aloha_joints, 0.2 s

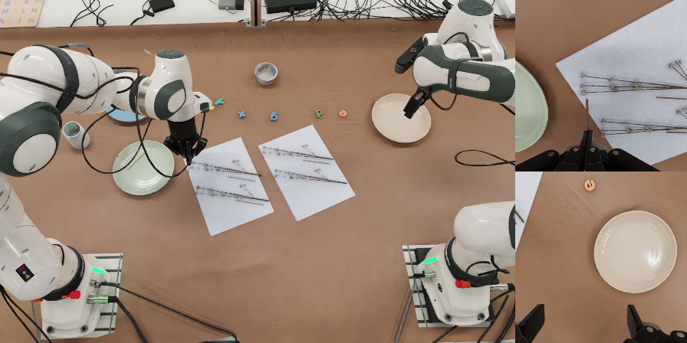R joints -2 -19 13 -147 4 129 -37, 409 -446 224, 0 0 -100, 70 -71 0, 88. L joints -46 13 9 -132 -17 127 -17, 329 221 96, -33 0 -94, -12 -99 5, 1. Camera -238 22 1154, 44 -1 -90, -3 -100 -1
[-0.797, 0.220, 0.152, -2.298, -0.302, 2.211, -0.299, 0.01, -0.037, -0.330, 0.229, -2.570, 0.075, 2.258, -0.638, 0.99]

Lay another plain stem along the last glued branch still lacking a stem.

[-0.863, 0.342, 0.113, -2.153, -0.431, 2.227, -0.620, 0.00, -0.037, -0.330, 0.229, -2.570, 0.075, 2.258, -0.638, 1.00]
